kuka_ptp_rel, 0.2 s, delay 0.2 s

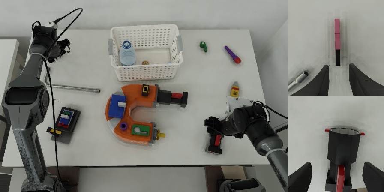R joints 9 70 -38 0 56 19, 193 -264 92, 10 -1 -99, -20 -98 -1, 64. L joints 2 134 -111 12 58 -44, 522 359 36, 23 21 -95, 65 -76 -1, 25. Camera 2 5 856, 39 -1 -92, -1 -100 1

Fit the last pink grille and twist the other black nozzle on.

R: PTP_REL {A1 0.12, A2 -0.13, A3 0.02, A4 0.04, A5 -0.09, A6 0.03}
R: GRIP(63.9)
L: PTP_REL {A1 0.00, A2 0.17, A3 -0.18, A4 -0.08, A5 0.02, A6 0.12}
L: GRIP(25.7)
